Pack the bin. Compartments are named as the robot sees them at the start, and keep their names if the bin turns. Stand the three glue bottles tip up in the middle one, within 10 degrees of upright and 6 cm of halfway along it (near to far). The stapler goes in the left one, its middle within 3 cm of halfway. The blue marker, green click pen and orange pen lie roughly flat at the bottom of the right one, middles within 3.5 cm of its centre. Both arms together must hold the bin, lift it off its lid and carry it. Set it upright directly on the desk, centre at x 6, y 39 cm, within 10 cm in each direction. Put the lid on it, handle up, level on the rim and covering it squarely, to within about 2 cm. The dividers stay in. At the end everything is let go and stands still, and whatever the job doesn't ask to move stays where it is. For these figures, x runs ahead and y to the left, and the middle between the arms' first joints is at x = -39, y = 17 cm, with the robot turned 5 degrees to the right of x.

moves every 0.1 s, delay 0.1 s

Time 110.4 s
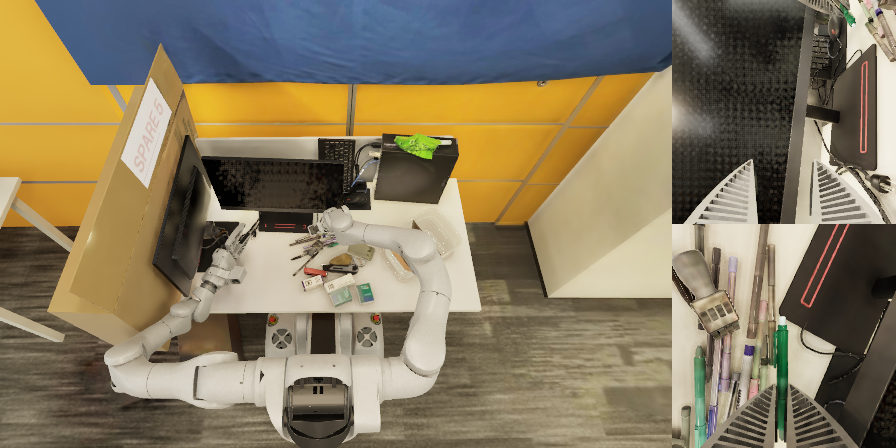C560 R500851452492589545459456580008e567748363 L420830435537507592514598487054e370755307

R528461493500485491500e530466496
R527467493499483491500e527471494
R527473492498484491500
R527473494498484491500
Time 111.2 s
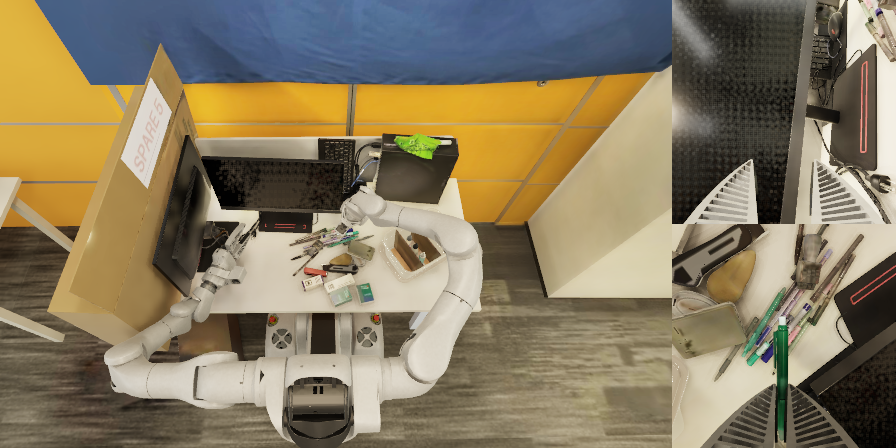C560 R520828444494593537419474552008e587725358 L420830435537507592514598487054e370755307

R536481494498483492500
R539484495498484493500e518494487
R539486496498485494500e516498488
R527492497498491496500
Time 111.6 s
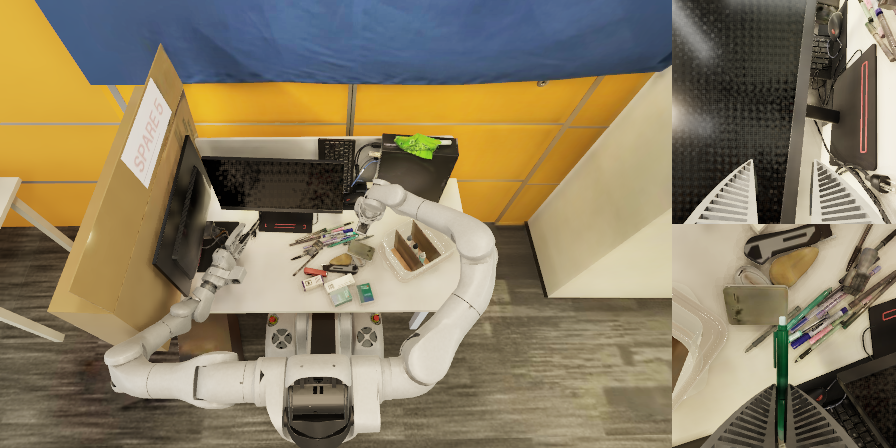C560 R533822441496594533406485531008e593720354 L420830435537507592514598487054e370755307

R527495498499491496500
R534496498499488495500
R534497497498490496500
R533498498498490496500
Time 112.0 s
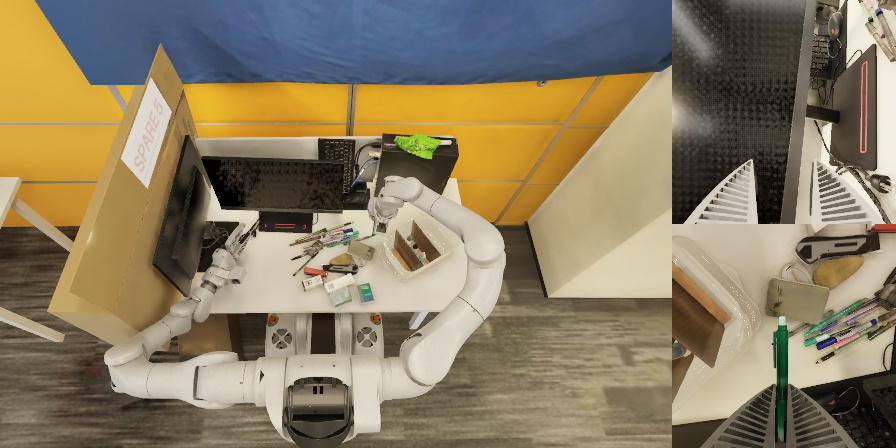C560 R544820440496595530402491515008e596720351 L420830435537507592514598487054e370755307

R537500498498489496500
R537500497498489496500
R538500496498489496500e505506496
R539500496498489496500e504508497
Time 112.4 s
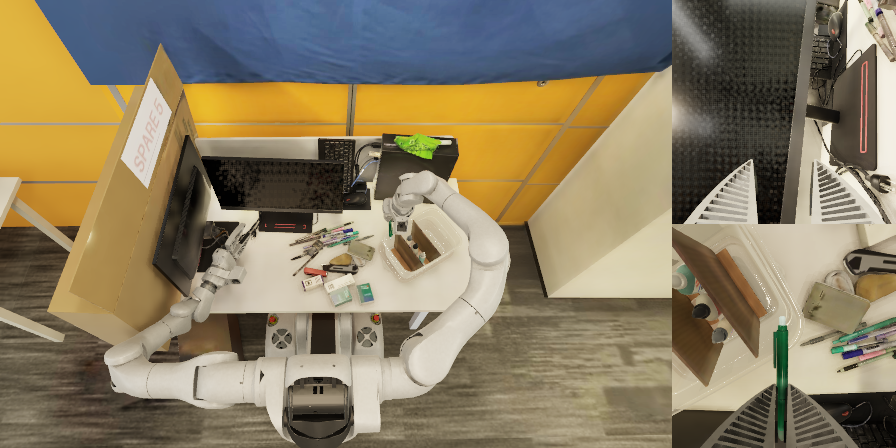C560 R558820440497596528400497498008e598720350 L420830435537507592514598487054e370755307

R536504494497490497500
R535504494497489497500
R535502495497488496500
R534502495497489497500
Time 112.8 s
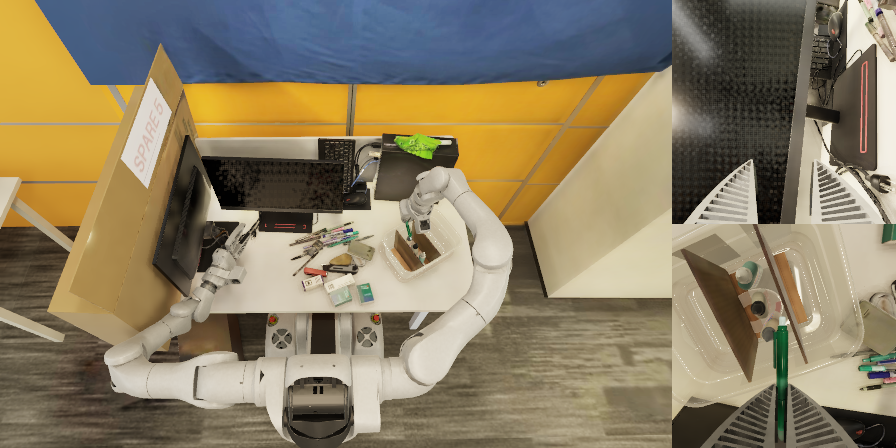C560 R573821439498597524402502481008e599721349 L420830435537507592514598487054e370755307

R533502495498489497500
R534502495498489497500
R530501495498490498500
R520499498499495499500
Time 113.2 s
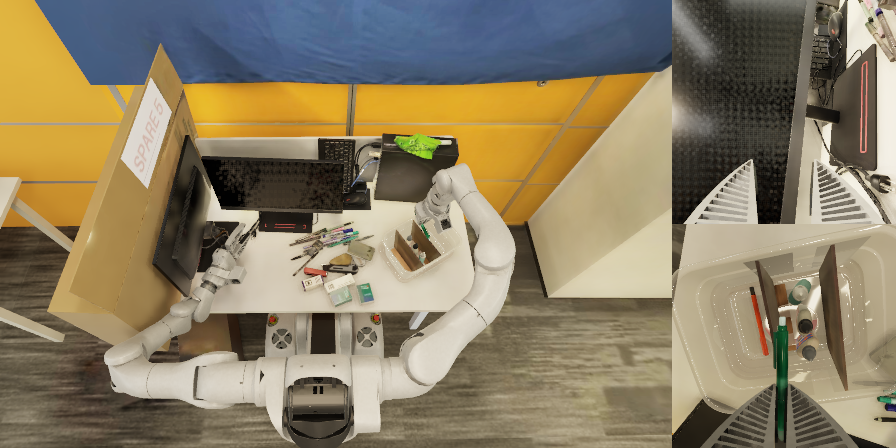C560 R587822437498598521407506464008e600721348 L420830435537507592514598487054e370755307

R516497502500496499500e500489498
R518498502500494498500e500488498
R514492507501494498500
R511495504501496499500
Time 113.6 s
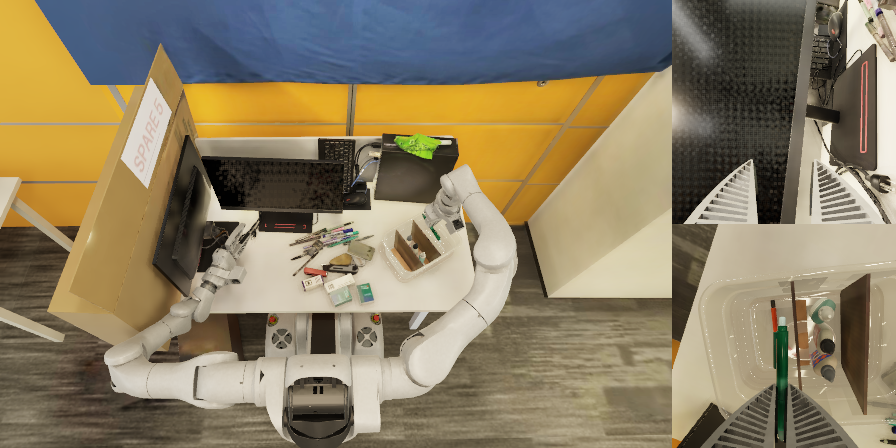C560 R594823436499598518410507457008e601719347 L420830435537507592514598487054e370755307

R511497503500497499500
R509498502500497500500
R508498503501497500500
R508498502
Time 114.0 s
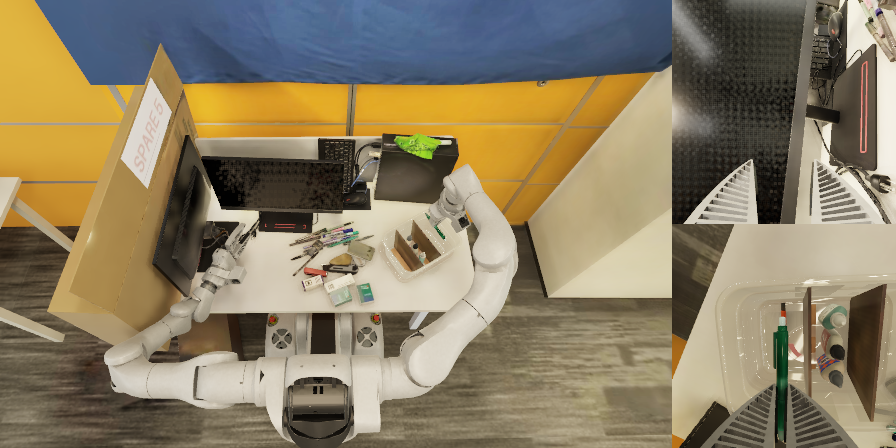C560 R597822436498598518412507452008e601718347 L420830435537507592514598487054e370755307

R507498501500498499500
R507498501
R506498502501498499500
R505498502
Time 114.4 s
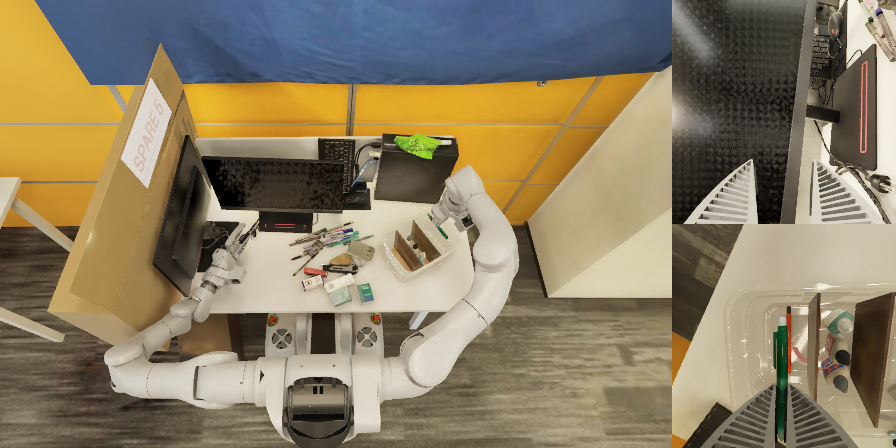C560 R600822436499598517414508450008e602718346 L420830435537507592514598487054e370755307

R502498501
R501499501
hold
hold
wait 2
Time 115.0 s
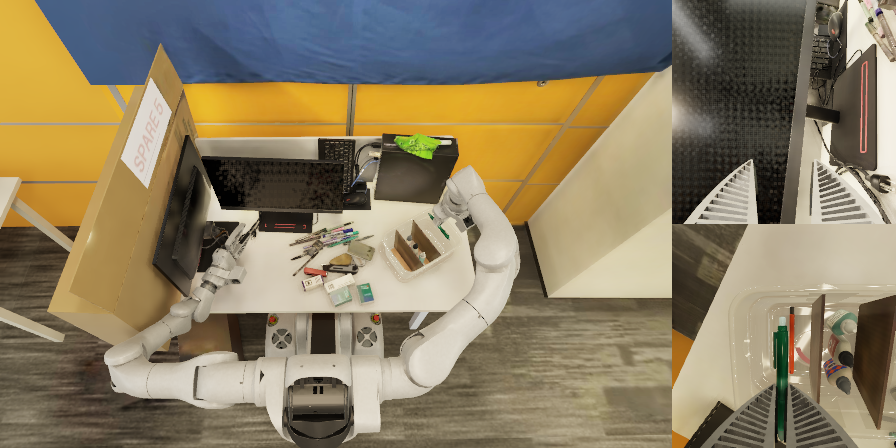C560 R600822436499598518414508449008e602718346 L420830435537507592514598487054e370755307

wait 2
R502515501
R503530502
R501534499
R498534500
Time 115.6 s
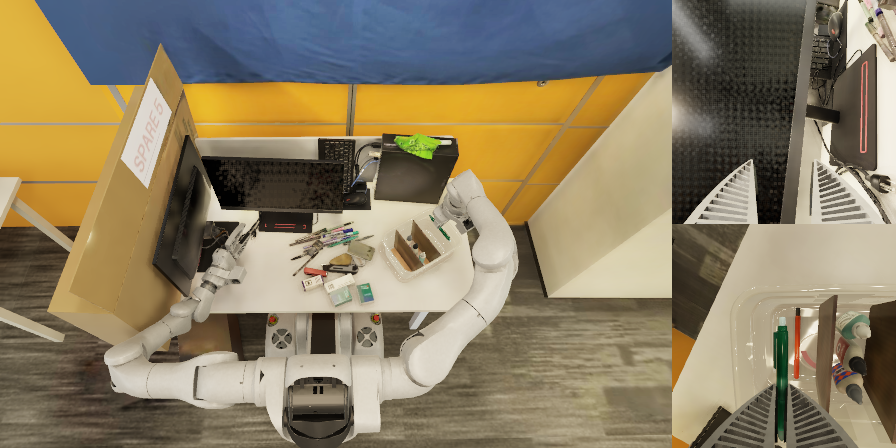C560 R602829437500598519414509449008e602721346 L420830435537507592514598487054e370755307

R498537502
R498535500
R498535500
R498535501
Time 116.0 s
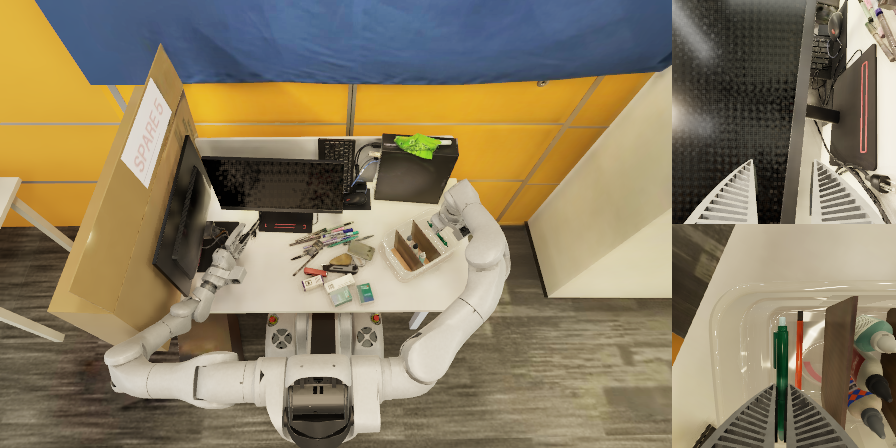C560 R603842438500598519414509449008e600728348 L420830435537507592514598487054e370755307

R497533500
R496521499
R496517499
R497517501
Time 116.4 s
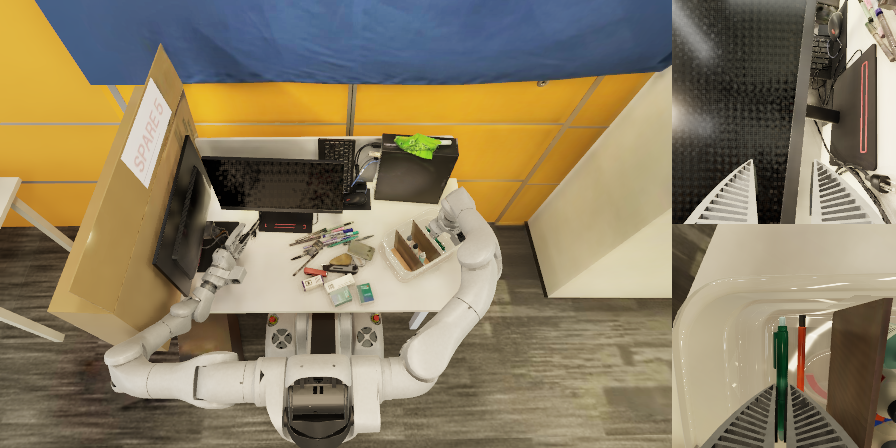C560 R604852438500598518414509449008e598734349 L420830435537507592514598487054e370755307

R497517500
R496514500
R495511500
R495510500
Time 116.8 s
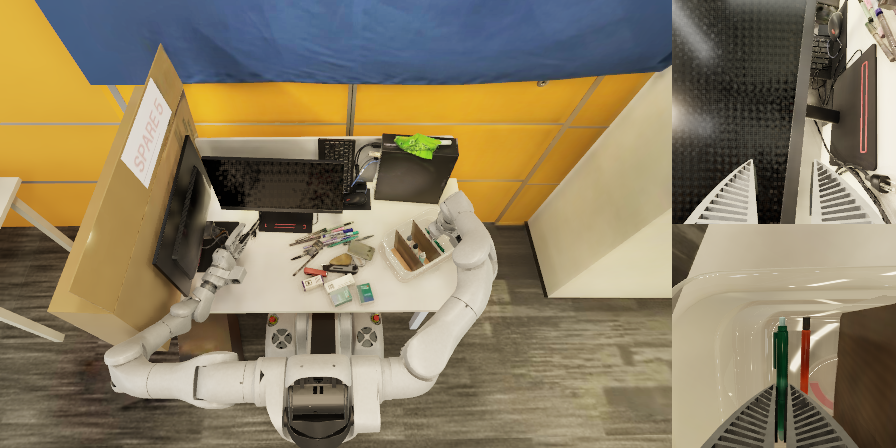C560 R605857438500598518414510449008e597738350 L420830435537507592514598487054e370755307

R495507499
R495506499
R495506500
R495507500
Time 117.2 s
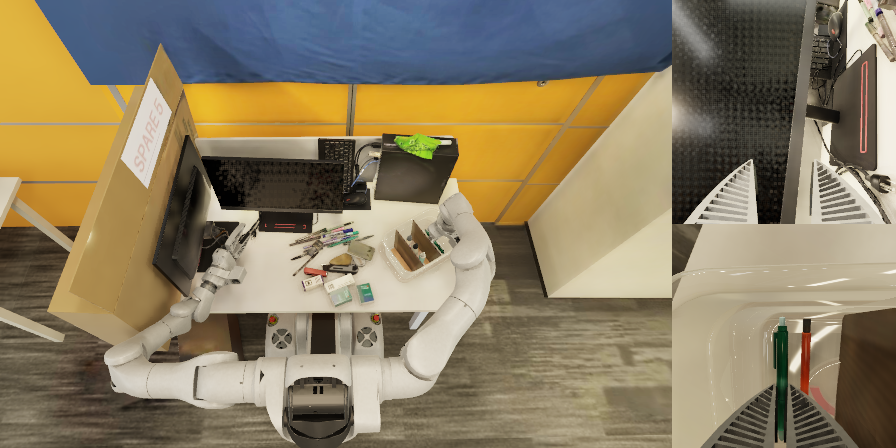C560 R605859438500598518415510449008e596740350 L420830435537507592514598487054e370755307

R494508500e495510502
R495506500e495509502
R500506495
R500503496
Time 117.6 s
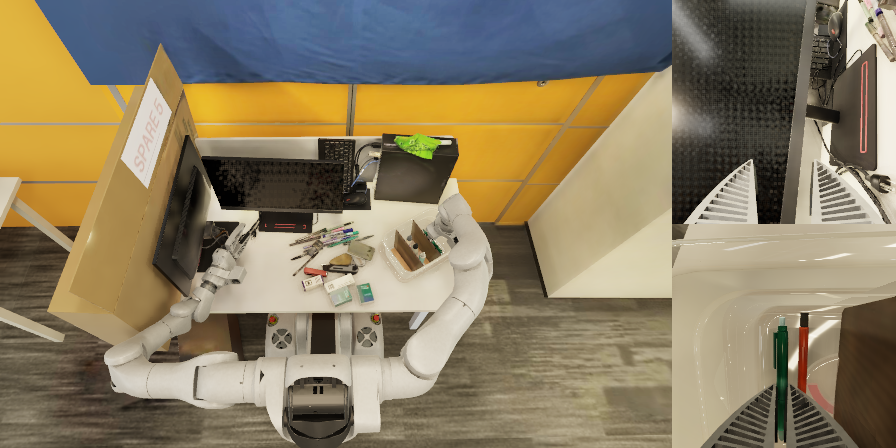C560 R603861439499598519415509449008e595742351 L420830435537507592514598487054e370755307

R499502498
R499502498
R499502498
R499501498
hold
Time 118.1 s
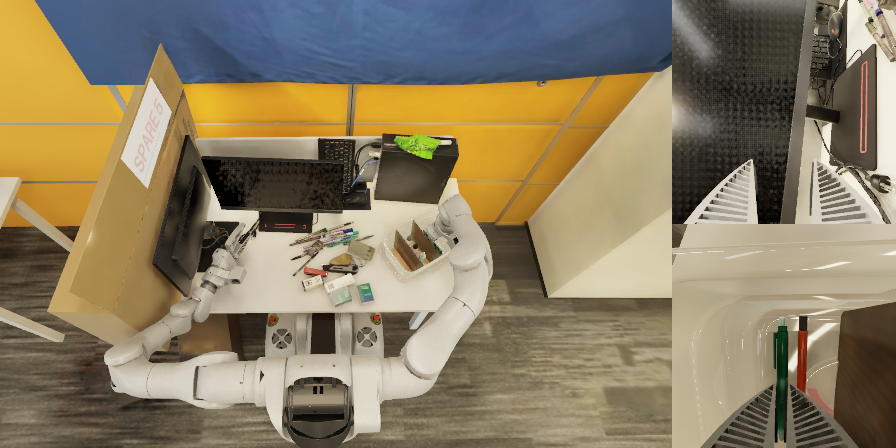C560 R603861439499598518414509449008e595742350 L420830435537507592514598487054e370755307

hold
hold
R500500500499500500514
R500500500499500500513
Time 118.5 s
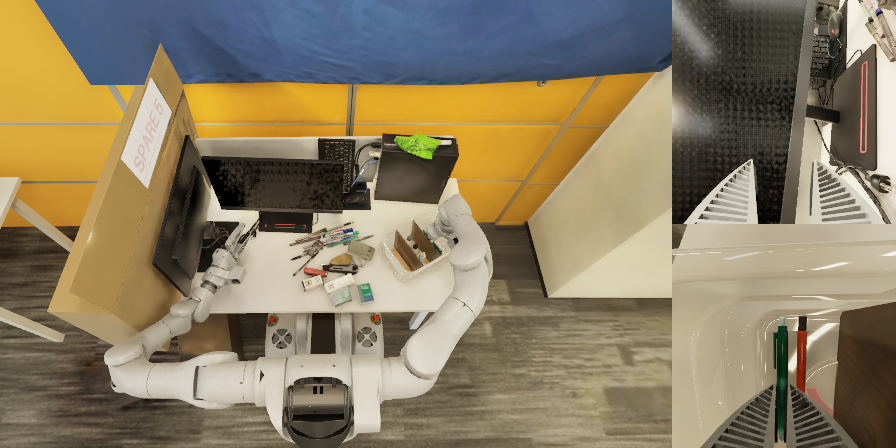C560 R603861439499598518414508449010e595742351 L420830435537507592514598487054e370755307

R500501500500500500509
hold
hold
hold
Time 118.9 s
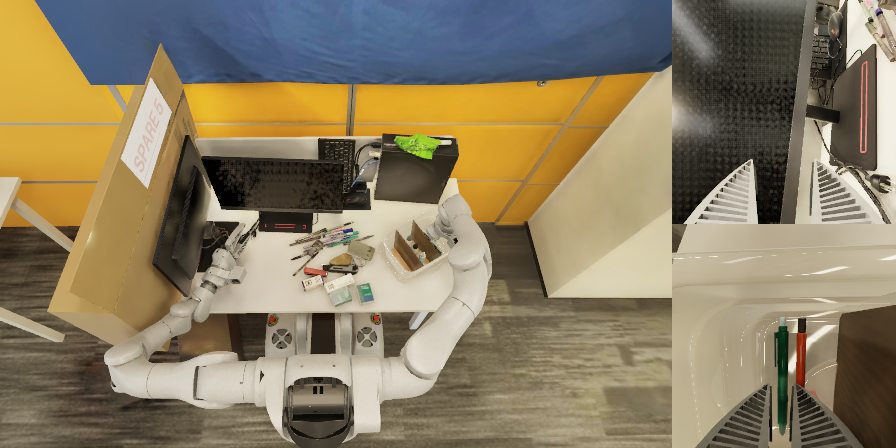C560 R603861438499598518414508449019e595741351 L420830435537507592514598487054e370755307

R498475500
R496451498
R500436501
R501435501
R495438500501502500500
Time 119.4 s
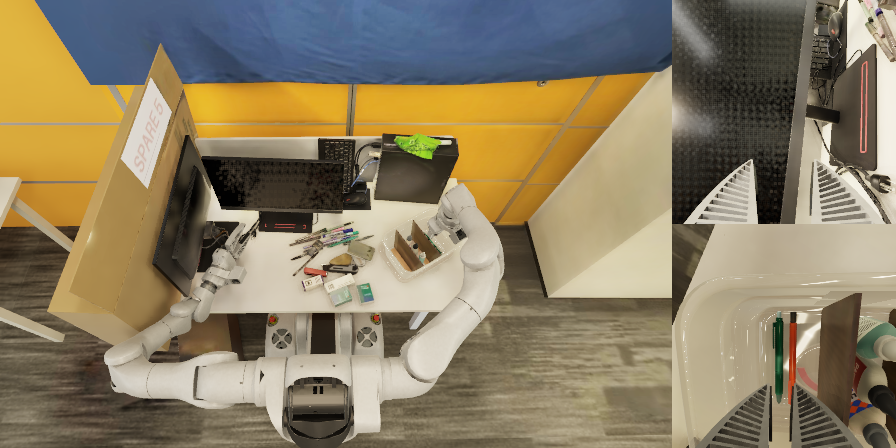C560 R601844437498599517414507449019e599731349 L420830435537507592514598487054e370755307

R490440500501505501500
R478462501502511503500
R467482504503516504500
R478496498500511502500
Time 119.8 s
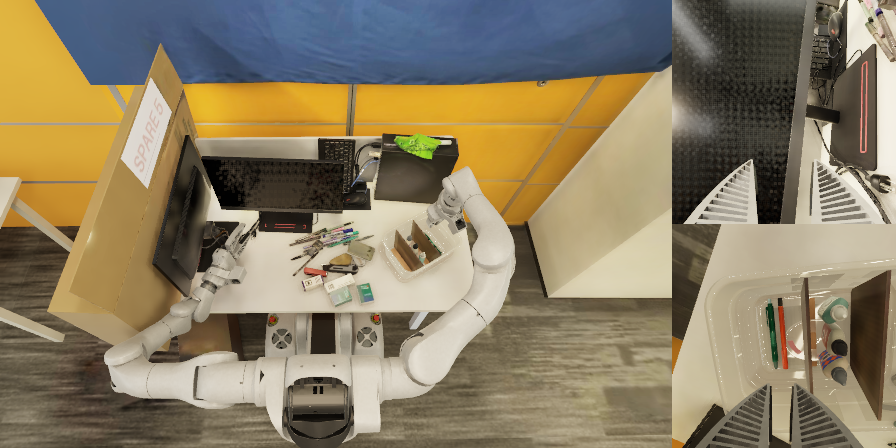C560 R594825438498598520409506460019e601722347 L420830435537507592514598487054e370755307

R479505494499511502500
R469505498501515504500
R478506495500511503500
R479506496500511503500
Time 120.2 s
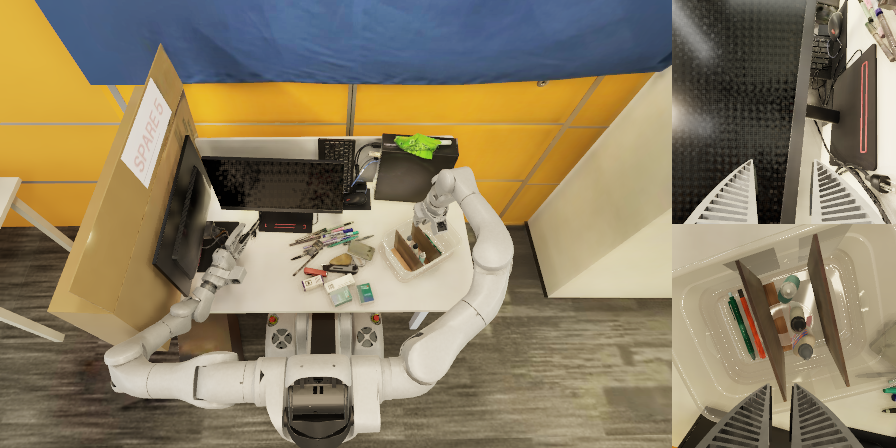C560 R583825437498598521403503477019e600724348 L420830435537507592514598487054e370755307

R468504501501515505500
R477503502501511503500
R478503501501511503500
R469504500501515505500
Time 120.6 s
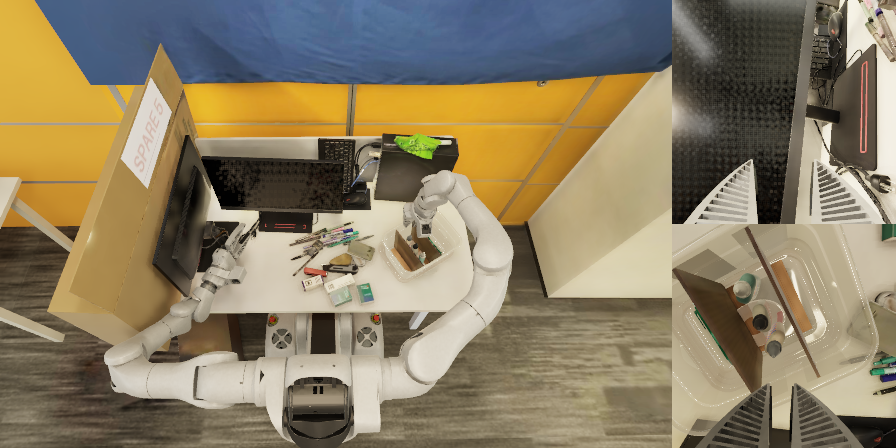C560 R573826437496597523400498495019e601726348 L420830435537507592514598487054e370755307

R478505499501511503500
R479505499501512503500
R470506498500516505500
R478506498500511503500
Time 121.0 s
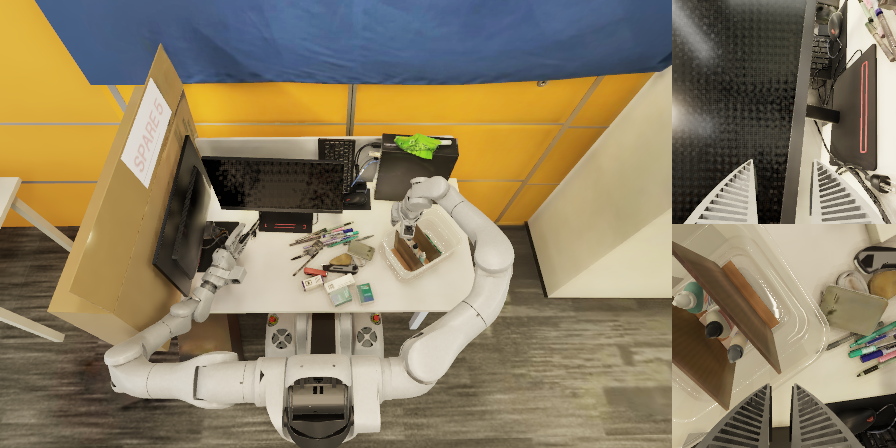C560 R562827438495597525401491514019e601727347 L420830435537507592514598487054e370755307

R478506498500511503500
R469506498500516505500
R476505499500511503500
R475503500501511504500
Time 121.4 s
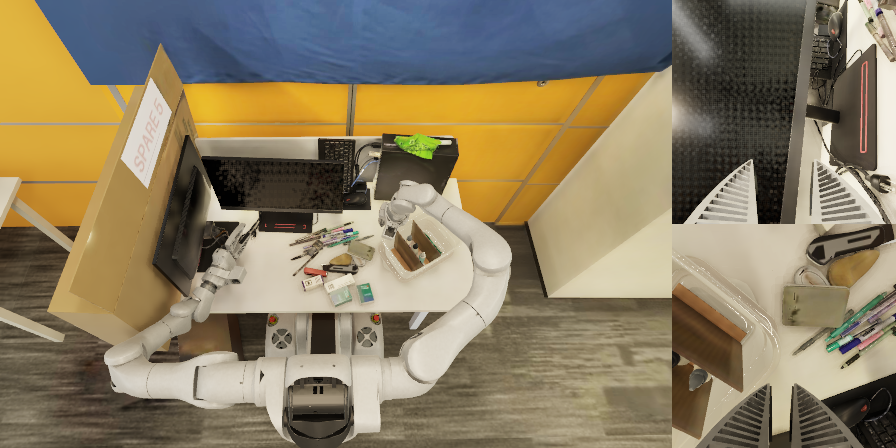C560 R552829437495596527406486532019e601728348 L420830435537507592514598487054e370755307

R467503500501515506500e496511503
R476503499500511504500
R476507496499512504500
R468505498500516505500
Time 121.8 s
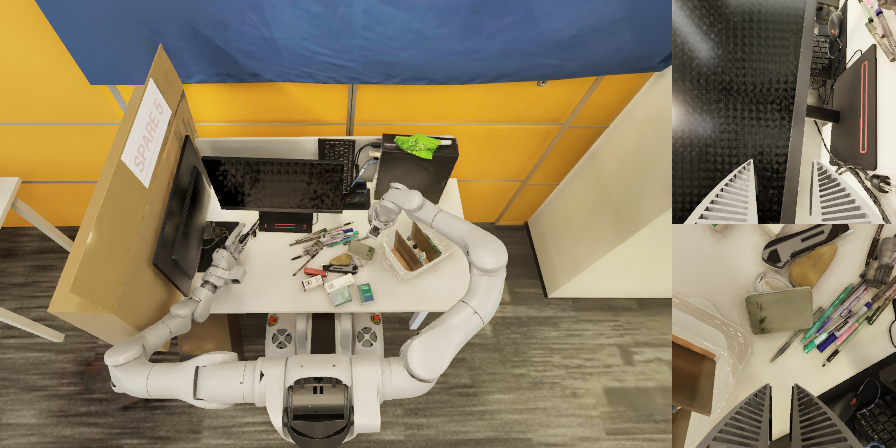C560 R541829438494596529414480547019e599731349 L420830435537507592514598487054e370755307

R475504498500511504500
R475505497500511504500
R468505499500515506500
R474505498500511504500
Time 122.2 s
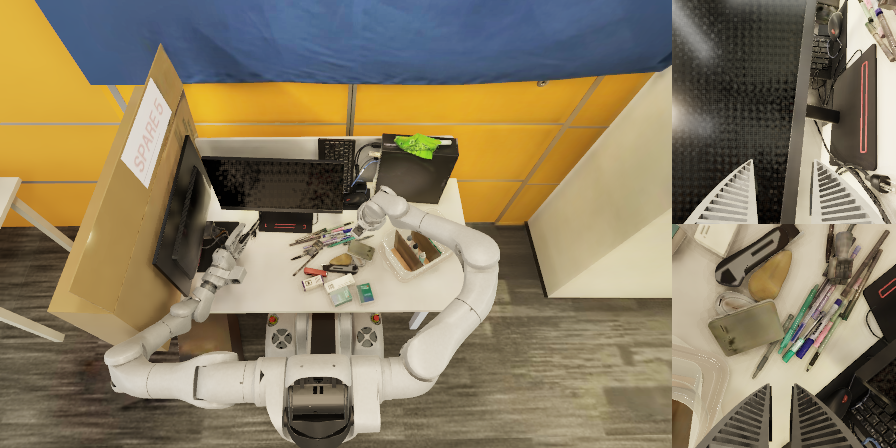C560 R530830438493595531426474562019e596733352 L420830435537507592514598487054e370755307

R475507498500511504500
R467508499500514506500
R474508498500510505500
R475512498500510504500
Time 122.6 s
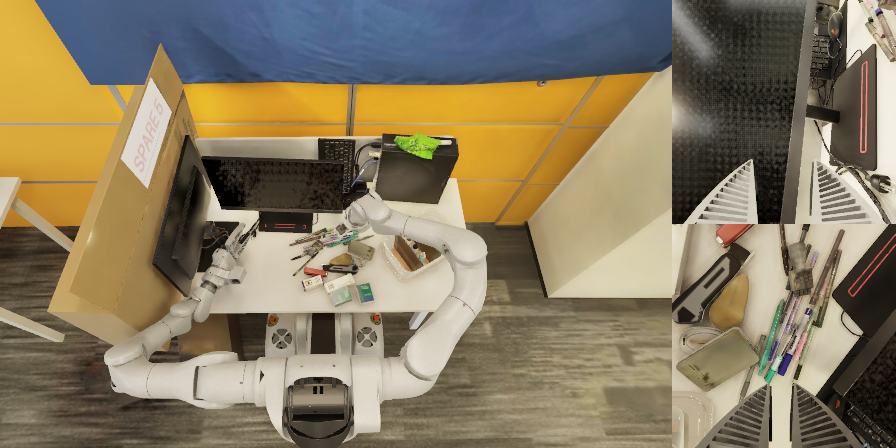C560 R519832438492594533440469574019e589737356 L420830435537507592514598487054e370755307

R470514500500514506500
R474514498499512505500
R478520498499511504500
R475524502500511505500
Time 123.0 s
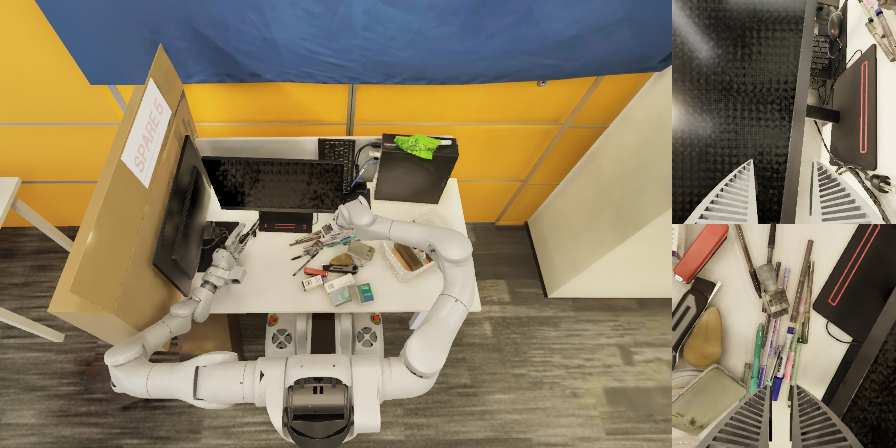C560 R509837439491593535455465582019e582742359 L420830435537507592514598487054e370755307

R475526499499511505500
R484519497499507503500
R490518499499504501500e486519499
R492518503499504501500e486519498
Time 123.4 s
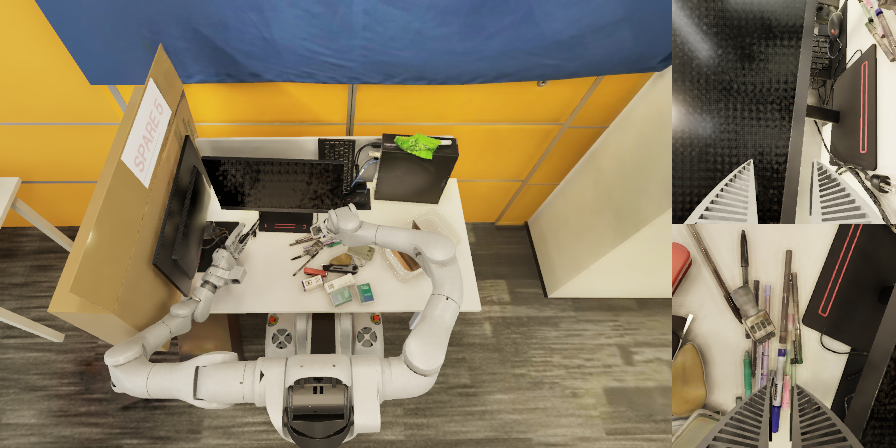C560 R500844440490593536468463587019e574750360 L420830435537507592514598487054e370755307

R494520501499504501500
R494515502500503501500
R495511503
R497508502500502501500
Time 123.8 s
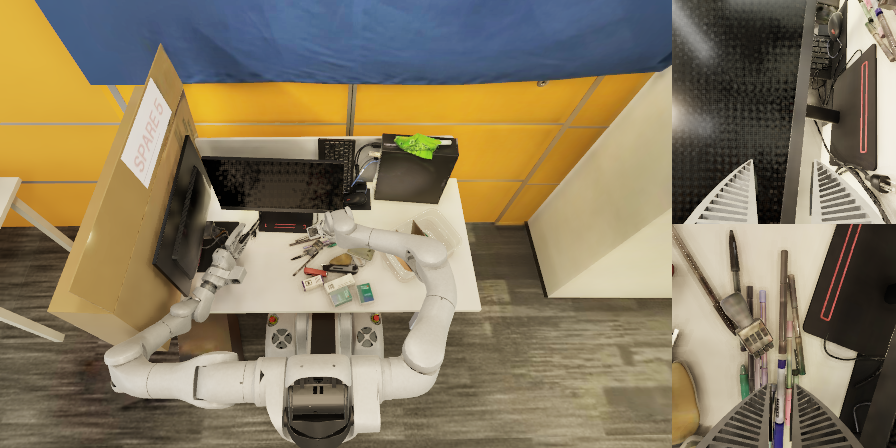C560 R498851441490593536472463589019e570756360 L420830435537507592514598487054e370755307

R497506502
R498506501
R497505501
R497505501500501501500
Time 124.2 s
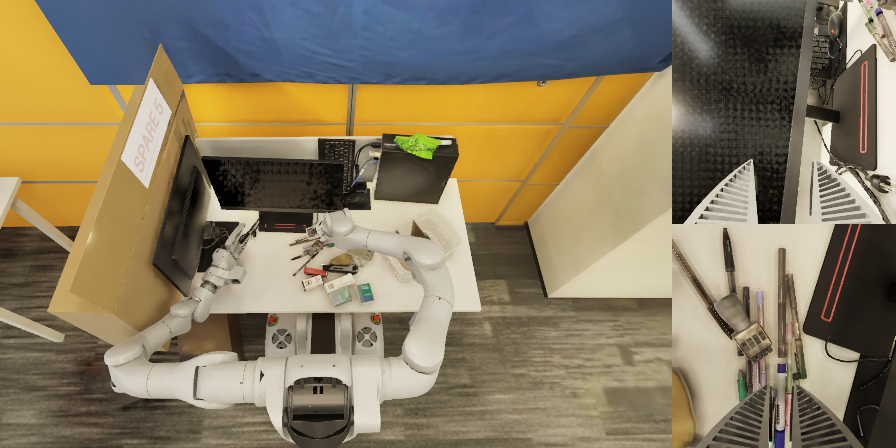C560 R497853441490593536474463589019e568758359 L420830435537507592514598487054e370755307

R496505502
R497505500
R498502499
hold
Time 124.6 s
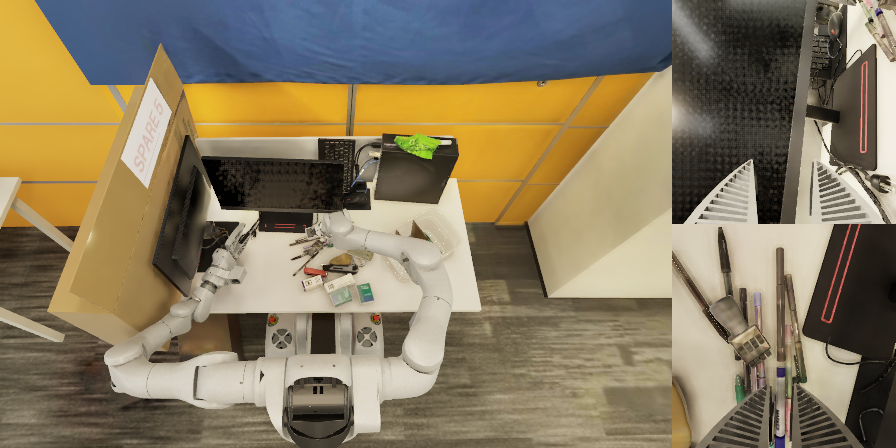C560 R496855442490593536474462589019e566759359 L420830435537507592514598487054e370755307

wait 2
R498508503500501500496
R497515505500501500496
R496514503
R497512503
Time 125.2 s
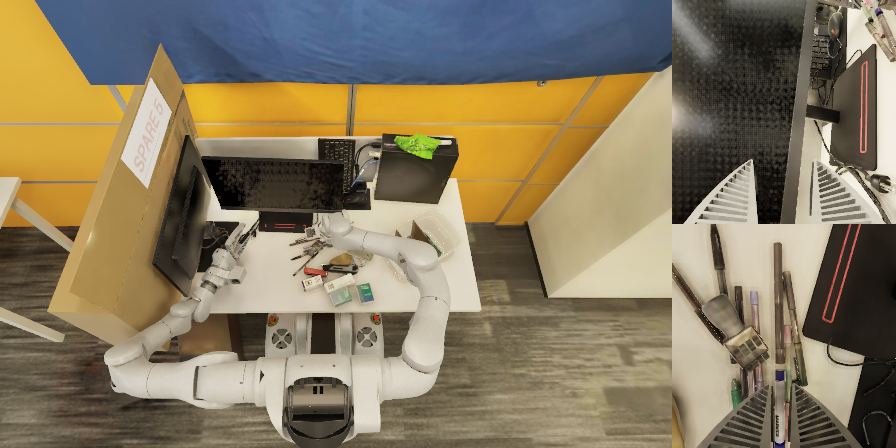C560 R496858443491593536475462589016e564761359 L420830435537507592514598487054e370755307

R498511504
R499510503
R499508502
R499506502
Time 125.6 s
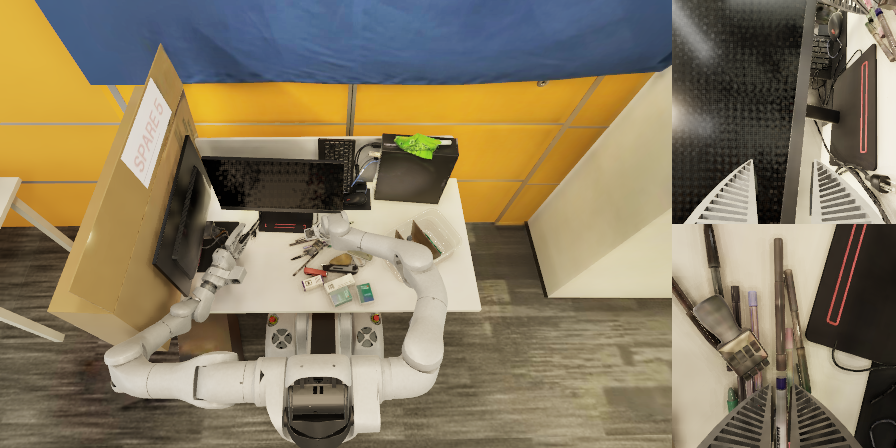C560 R495862444490593536476463590016e562763358 L420830435537507592514598487054e370755307

R500504502
R500504503
R501505503
R500506502
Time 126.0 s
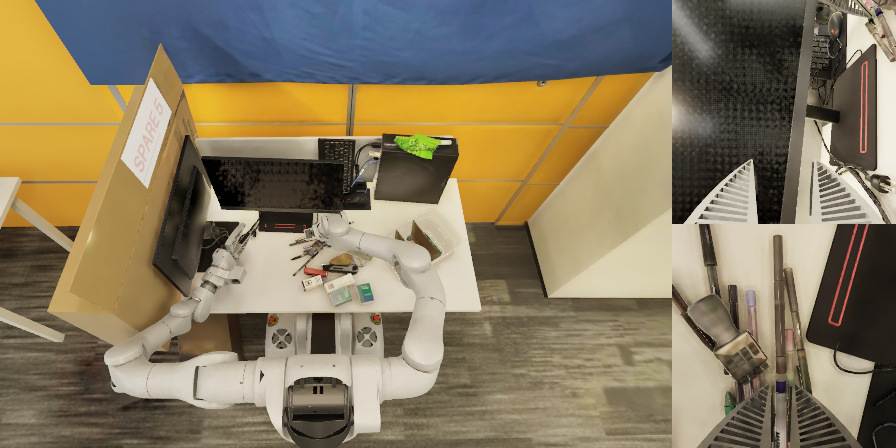C560 R494864445490593536476463590016e561764358 L420830435537507592514598487054e370755307

R500505502
R500503501
hold
hold
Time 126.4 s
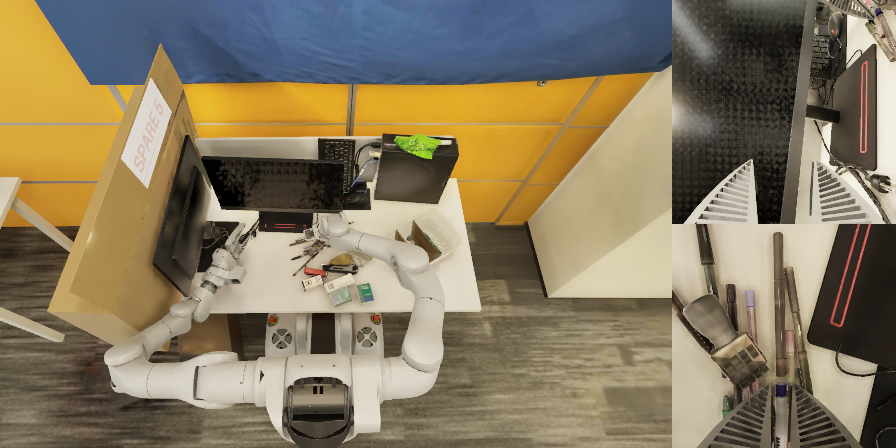C560 R494865445490593536476463590016e560764358 L420830435537507592514598487054e370755307

hold
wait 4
R501501500500500500495
R501502500500500500495
R501502500500500500495
